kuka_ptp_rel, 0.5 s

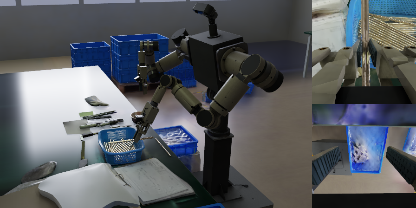R joints 155 -62 54 118 73 -131 -113, 282 -438 115, -1 4 -100, 2 -100 -4, 76. L joints -136 -98 147 -94 -2 104 -55, 532 217 115, 47 -2 -88, -5 -100 0, 13. Camera 967 1675 845, -32 -88 -34, -94 35 0

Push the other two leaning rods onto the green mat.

L: PTP_REL {A1 -1.45, A2 3.14, A3 -1.53, A4 -3.80, A5 -12.26, A6 -0.07, A7 17.77}
L: GRIP(0.0)
